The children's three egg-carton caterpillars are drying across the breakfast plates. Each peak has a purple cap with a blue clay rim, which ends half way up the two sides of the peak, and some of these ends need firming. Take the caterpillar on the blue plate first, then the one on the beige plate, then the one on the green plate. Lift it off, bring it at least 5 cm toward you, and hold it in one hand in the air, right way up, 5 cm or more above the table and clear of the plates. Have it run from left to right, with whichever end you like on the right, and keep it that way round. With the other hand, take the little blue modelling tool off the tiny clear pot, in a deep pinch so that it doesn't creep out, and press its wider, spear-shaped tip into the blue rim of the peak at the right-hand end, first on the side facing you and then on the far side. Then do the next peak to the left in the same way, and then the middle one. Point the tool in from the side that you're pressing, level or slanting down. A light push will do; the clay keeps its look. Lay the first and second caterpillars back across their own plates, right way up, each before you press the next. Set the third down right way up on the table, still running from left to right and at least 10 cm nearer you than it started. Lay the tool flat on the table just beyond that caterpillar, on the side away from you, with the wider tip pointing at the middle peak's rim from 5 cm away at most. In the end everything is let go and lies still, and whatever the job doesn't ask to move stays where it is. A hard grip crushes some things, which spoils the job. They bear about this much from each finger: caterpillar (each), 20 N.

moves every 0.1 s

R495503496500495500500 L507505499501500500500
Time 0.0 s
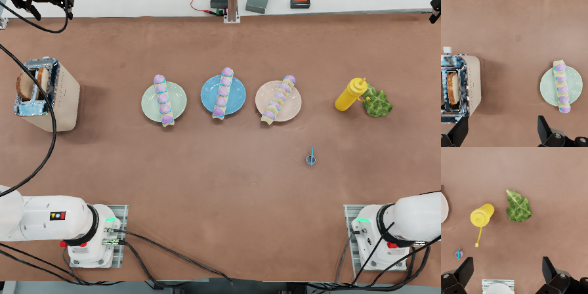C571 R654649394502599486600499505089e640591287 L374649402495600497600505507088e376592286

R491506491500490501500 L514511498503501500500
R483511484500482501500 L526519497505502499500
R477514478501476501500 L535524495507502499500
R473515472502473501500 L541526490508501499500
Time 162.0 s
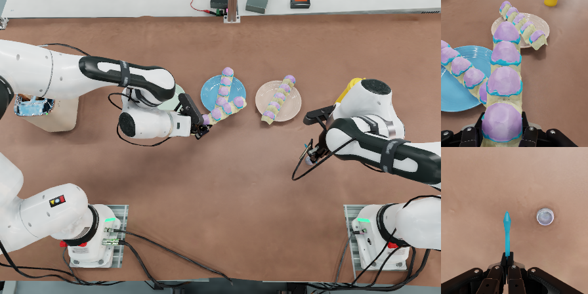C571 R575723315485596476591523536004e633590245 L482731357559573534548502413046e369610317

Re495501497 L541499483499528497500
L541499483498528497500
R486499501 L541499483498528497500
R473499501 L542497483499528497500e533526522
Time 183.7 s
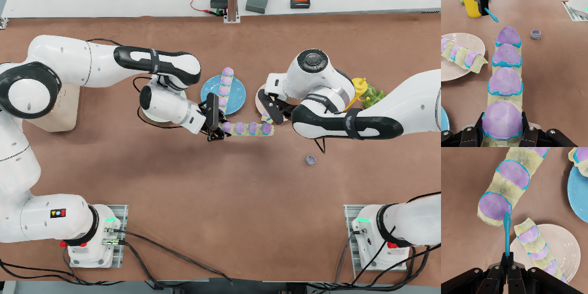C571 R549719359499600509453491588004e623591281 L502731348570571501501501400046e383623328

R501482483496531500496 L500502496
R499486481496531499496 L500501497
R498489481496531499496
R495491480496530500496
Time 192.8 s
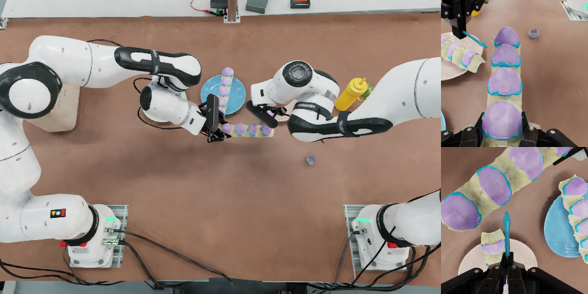C571 R535723368491597524420479556004e621595294 L502731347570571500500501400046e384623329

R481515506504473499496
R484513504502479500496
R489513500500486500496
R493514497499492499496
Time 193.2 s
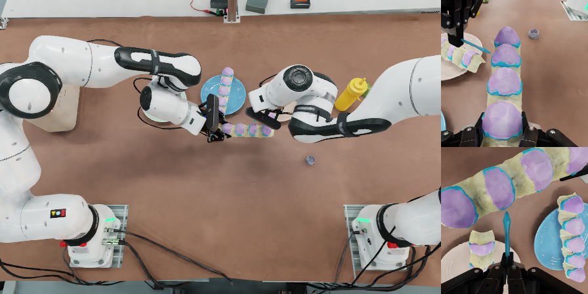C571 R531724368486596526411477539004e620596296 L502731347570571500500501400046e384623329

R496513496498495499496
R496514493498497499496
R496513491498497500496
R496513492498498500496
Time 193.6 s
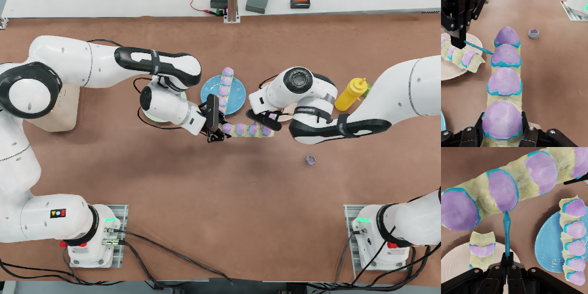C571 R531725367486596526410477538004e620596296 L502731347570571500500501400046e384623329

R496512493
R496510495
R495509496
R495509497
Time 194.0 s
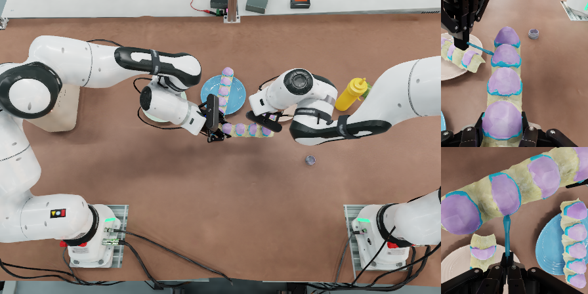C571 R531726366486596526410477537004e620596296 L502731347570571500500501400046e384623329

R496508497
R496507499
R497506500 L500499502
R497504501 L501498503
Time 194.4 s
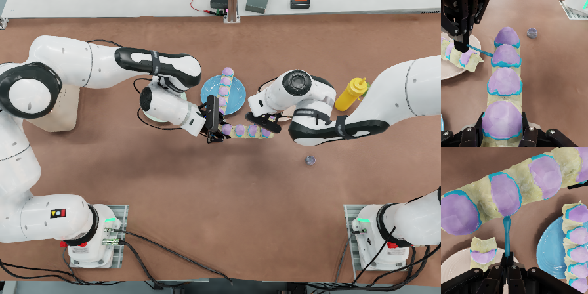C571 R531728366486596525410477537004e620597297 L502732346570571500499501400046e384623329

R497502501 L501498504
R498501500 L501498504
L501498504
L501498504
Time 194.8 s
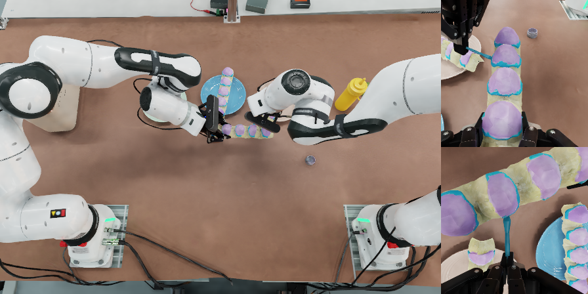C571 R530728366486596524410477537004e619598298 L502732347570571500500501400046e384623329

L501498503
L501498503
L501498503
L501498503
L501498503
R501499498 L501498503
R501499498 L501498503
R501499498 L501498502
R501499498 L501499502
R501499498
R501499498
R501499498
R502500502499502499496
R504500505499504499496
R508499506497512500496
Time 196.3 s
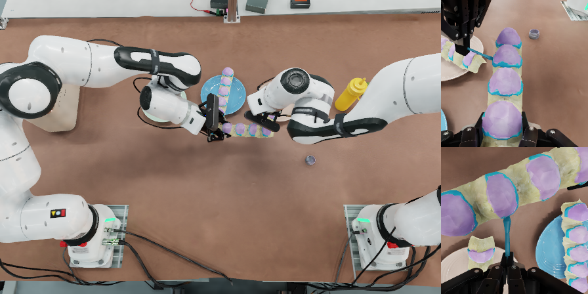C571 R530728367487596524410478539004e619598298 L502731348570571501500501400046e383623329

R512499506495520500496
R514494503493526501496 L499501497
R516488501492528500496 L499502495
R515481497492529500496 L498503493
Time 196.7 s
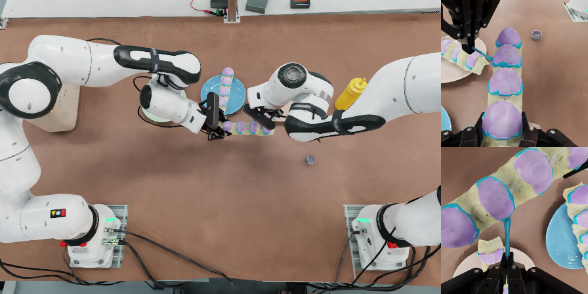C571 R533728367492598520421482559004e619597298 L503730349571571502501502400046e383623329

R515474495493530500496 L498503492
R513469492494530501496 L498504492
R511467489495530501496 L498504492
R509469485495530501496 L498504492
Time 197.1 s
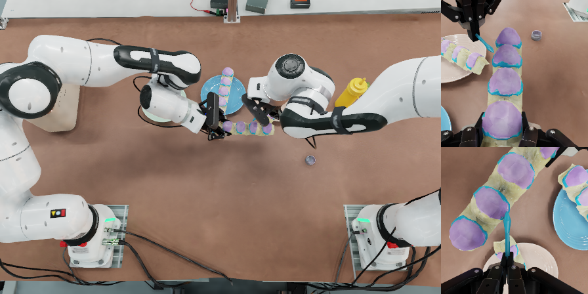C571 R536722363498599514441487580004e619595293 L503731349571571502500502400046e383623329

R507472483495530501496 L498503493
R504477480494530501496 L499502494
R502481478494530501496 L499501497
R500485477494530501496
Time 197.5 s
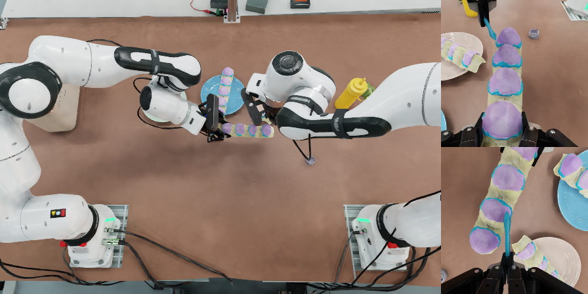C571 R536718355502600508466493594004e620593287 L502731347570571501500501400046e383623329

R498488476494530501496
R496490475494530502496
R494491474493530502496
R493491474493530502496
